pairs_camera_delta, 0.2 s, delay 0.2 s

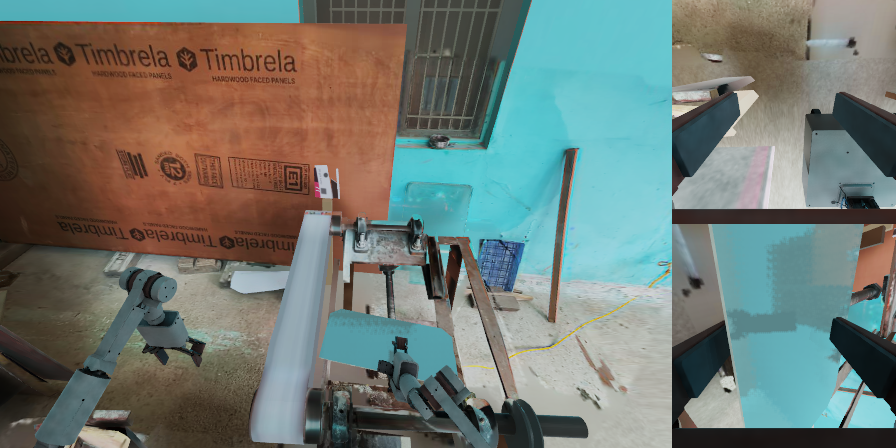R 159 374 890, 2 15 99, 19 -97 14, 77. L -387 350 809, 0 77 63, 100 4 -4, 78. Base. Camera 1541, 0 -80 -60

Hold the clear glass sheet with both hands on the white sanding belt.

R: position x=+0 y=-6 z=+8 rotation rx=+1.0 ry=-0.2 rz=+0.0 grip=+1 | L: position x=+0 y=+0 z=+0 | base forward=+0 left=+0 turn_left=+0.0
